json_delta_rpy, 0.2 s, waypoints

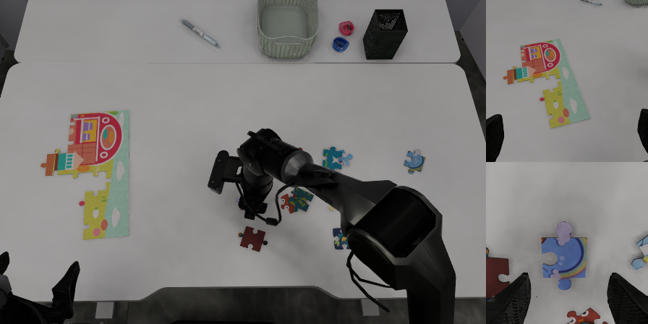R 301 -30 46, 1 1 -100, 98 -21 1, 57. L 101 297 246, 85 -7 -53, -9 -100 -2, 100. Camera -5 0 863, 42 0 -91, 3 -100 2

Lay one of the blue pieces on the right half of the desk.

{"right": {"position": {"x": -2.6, "y": 0.1, "z": -4.8}, "rotation": {"roll": -0.2, "pitch": 0.6, "yaw": -0.3}, "grip": 0.57}}
